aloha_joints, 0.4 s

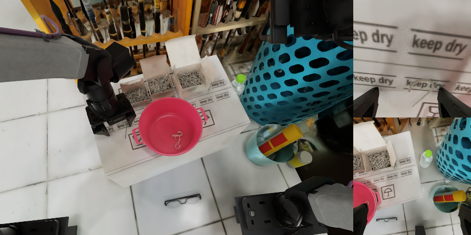R joints 16 74 90 -78 9 14, 278 -258 310, 49 -2 -87, -1 -100 1, 90. L joints -36 117 74 -53 10 -57, 254 91 14, -20 -8 -98, 38 -93 0, 59. Camera 25 -19 539, 42 -10 -90, -11 -99 6
[-0.621, 2.048, 1.293, -0.925, 0.182, -1.000, 0.66, 0.275, 1.299, 1.577, -1.357, 0.149, 0.242, 1.00]

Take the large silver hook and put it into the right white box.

[-0.622, 2.060, 1.295, -0.928, 0.178, -1.002, 0.48, 0.275, 1.299, 1.577, -1.357, 0.149, 0.242, 1.00]
